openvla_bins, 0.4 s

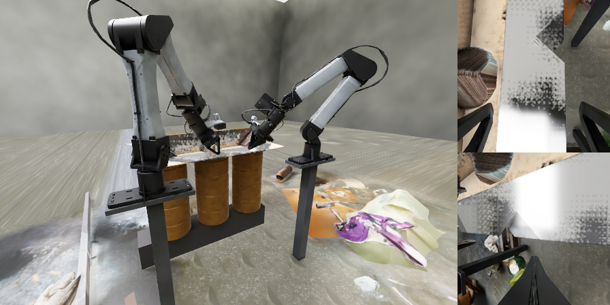R 96 -26 802, -60 73 33, 76 39 53, 0. L -71 -21 783, 42 70 57, 50 34 -79, 98. Camera 238, -1 -96 -28

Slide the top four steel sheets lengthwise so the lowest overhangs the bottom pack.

128 129 128 128 128 128 0 127 128 129 128 128 129 255
